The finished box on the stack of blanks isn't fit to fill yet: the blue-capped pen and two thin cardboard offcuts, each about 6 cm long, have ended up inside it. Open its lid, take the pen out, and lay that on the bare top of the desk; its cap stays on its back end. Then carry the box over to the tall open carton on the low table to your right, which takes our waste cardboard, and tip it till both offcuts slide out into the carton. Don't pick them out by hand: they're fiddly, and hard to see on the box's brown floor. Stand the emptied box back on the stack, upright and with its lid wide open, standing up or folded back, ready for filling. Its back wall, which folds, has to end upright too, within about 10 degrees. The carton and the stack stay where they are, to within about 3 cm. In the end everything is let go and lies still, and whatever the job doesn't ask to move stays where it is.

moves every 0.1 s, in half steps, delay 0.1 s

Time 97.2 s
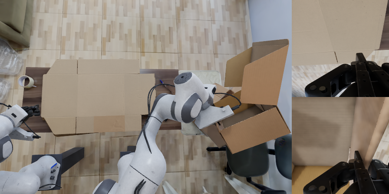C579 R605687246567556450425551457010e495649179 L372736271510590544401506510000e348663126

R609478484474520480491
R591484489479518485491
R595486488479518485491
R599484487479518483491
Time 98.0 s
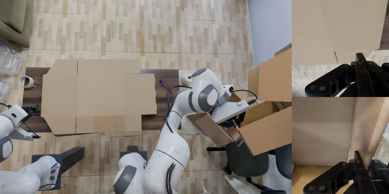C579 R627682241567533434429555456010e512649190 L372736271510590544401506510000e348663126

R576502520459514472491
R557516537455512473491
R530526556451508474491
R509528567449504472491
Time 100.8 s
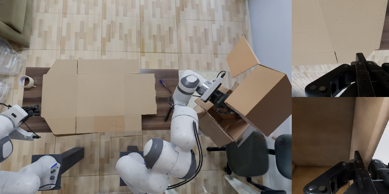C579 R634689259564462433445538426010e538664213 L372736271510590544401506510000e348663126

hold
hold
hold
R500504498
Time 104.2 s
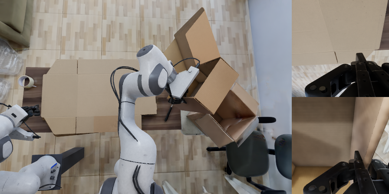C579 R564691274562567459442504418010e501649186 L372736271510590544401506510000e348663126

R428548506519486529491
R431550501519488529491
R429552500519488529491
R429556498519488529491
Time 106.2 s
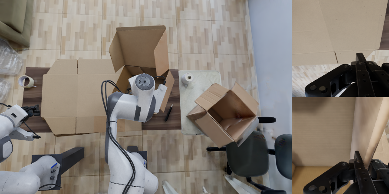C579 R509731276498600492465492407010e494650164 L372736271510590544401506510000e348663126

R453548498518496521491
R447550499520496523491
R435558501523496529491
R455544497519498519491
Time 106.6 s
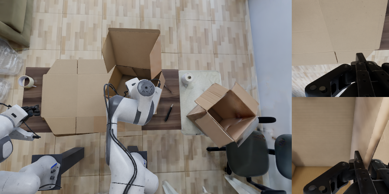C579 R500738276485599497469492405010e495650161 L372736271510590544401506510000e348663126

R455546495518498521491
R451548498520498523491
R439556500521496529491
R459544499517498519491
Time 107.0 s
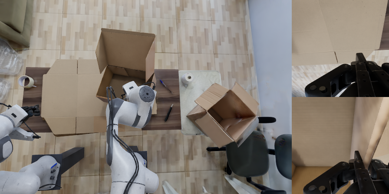C579 R490745276472596501473493404010e496650160 L372736271510590544401506510000e348663126

R459550499517498519491
R454554502518498523491
R444564503519498527491
R462554502515500520491
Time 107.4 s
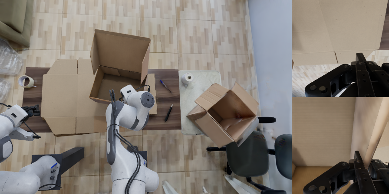C579 R481752275460592505478496403010e498650160 L372736271510590544401506510000e348663126

R476566504512500514491
R485576507512502510491
R485584509512502510491
R493574505509502507491
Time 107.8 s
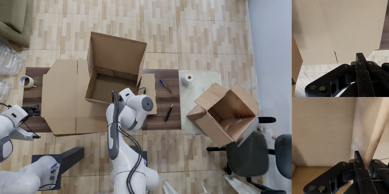C579 R476760275453588507480497402010e500649164 L372736271510590544401506510000e348663126

R501570506507504503491
R509560507506504501491
R512554508506506499491
R513548506506506499491
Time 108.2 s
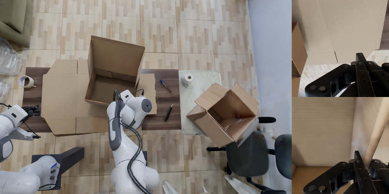C579 R474770275450587507480497402010e502648172 L372736271510590544401506510000e348663126

R513542504506506497491
R515534504506504497491
R515530504506504497491
R515526504508504497491
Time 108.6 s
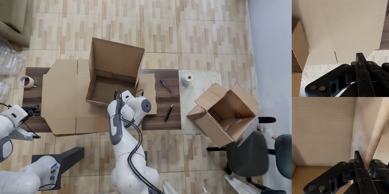C579 R474775275450586507481497402010e503648176 L372736271510590544401506510000e348663126

R515526504508506497491
R515526504506506497491
R514522502506506497491
R516516501506504497491
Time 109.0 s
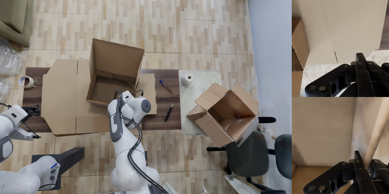C579 R474778276450586508481498402010e503648179 L372736271510590544401506510000e348663126

R516512499506506497491
R516512499504506497491
R514512500504506497491
R516512499504506497491
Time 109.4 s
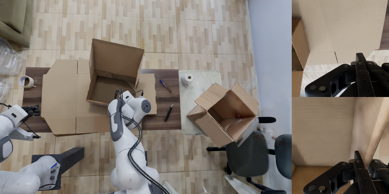C579 R474778276450586509480498402010e503648179 L372736271510590544401506510000e348663126

R514510498504504497491
R510506496
R506502497
hold
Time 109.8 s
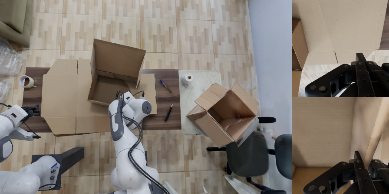C579 R475779276451586510479500402010e503648179 L372736271510590544401506510000e348663126

hold
hold
R502498498500502498530
R502498498500502498530
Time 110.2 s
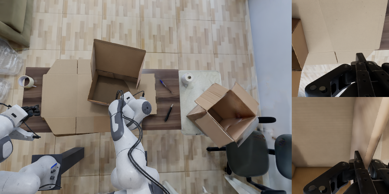C579 R475780276451587511479500402010e503648179 L372736271510590544401506510000e348663126

R502498498500502498529
R497496496500500500520
R496494499500500500512
R496496499
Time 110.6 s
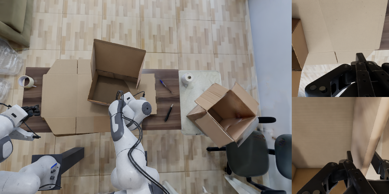C579 R476780276452587511478501402038e503648179 L372736271510590544401506510000e348663126

R496496499
R496500499
hold
hold
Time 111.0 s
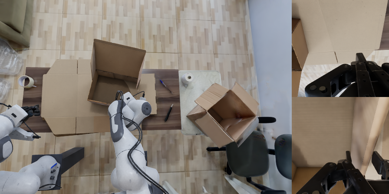C579 R476779276452587512478501402040e503648178 L372736271510590544401506510000e348663126

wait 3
R519464495
R541428491
R560394486
R572372484
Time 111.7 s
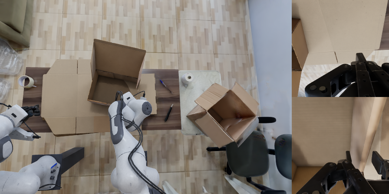C579 R479774275452587511478500402040e503648172 L372736271510590544401506510000e348663126

R576364481
R576364479
R554404483
R535444488
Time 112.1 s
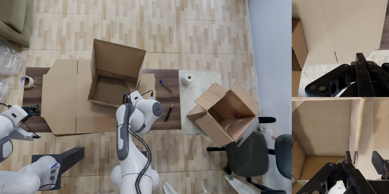C579 R488757274452587512478502402040e502650160 L372736271510590544401506510000e348663126

R519478491
R513496494494498501500
R512500500
R509498505
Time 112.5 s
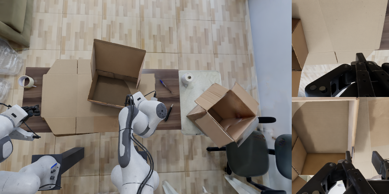C579 R490752272452587512478501402040e501651155 L372736271510590544401506510000e348663126

R505498507
R501500506
R499502504
hold
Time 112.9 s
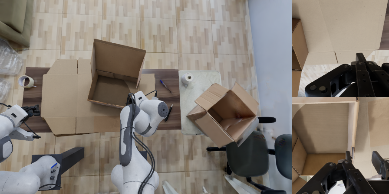C579 R491752272451587511478500402040e501650156 L372736271510590544401506510000e348663126

hold
hold
hold
hold
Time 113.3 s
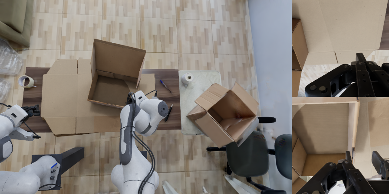C579 R491752272451587511478499402040e501650157 L372736271510590544401506510000e348663126

hold
hold
hold
hold
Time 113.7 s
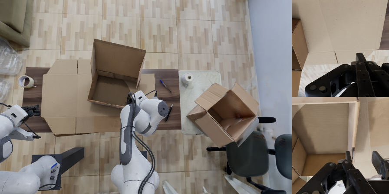C579 R491752272451587511478499402040e501650157 L372736271510590544401506510000e348663126

hold
hold
hold
hold
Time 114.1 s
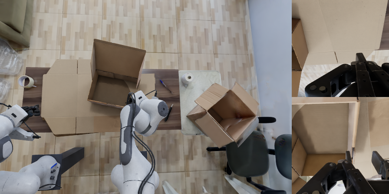C579 R491752272451587511478500402040e501650157 L372736271510590544401506510000e348663126

hold
hold
hold
hold
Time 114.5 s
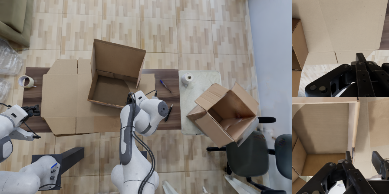C579 R491752272451587511478500402040e501650157 L372736271510590544401506510000e348663126

done
